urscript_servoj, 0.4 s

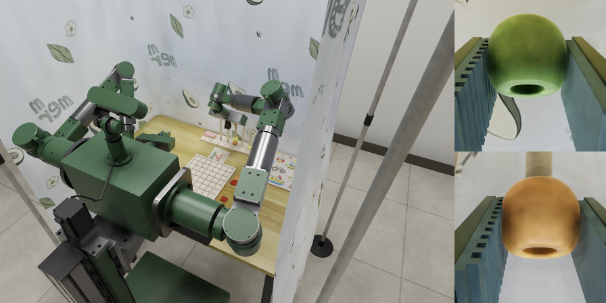R joints 17 98 -24 -68 69 63 -92, 655 -37 158, 71 0 -71, 0 100 0, 26. L joints -23 97 52 -140 -44 108 9, 453 229 124, 91 25 -34, -26 97 1, 26. Camera -395 -529 997, 66 34 -67, 46 -89 0
servoj([0.2912, 1.7147, -0.4193, -1.1954, 1.1966, 1.1063, -1.6058]) # right
rq_move(178) # right
servoj([-0.4028, 1.6917, 0.9137, -2.4418, -0.7743, 1.8764, 0.1593]) # left
rq_move(177) # left

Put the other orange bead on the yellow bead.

servoj([0.2804, 1.7145, -0.4237, -1.1945, 1.1906, 1.0980, -1.6113]) # right
rq_move(213) # right
rq_move(213) # left
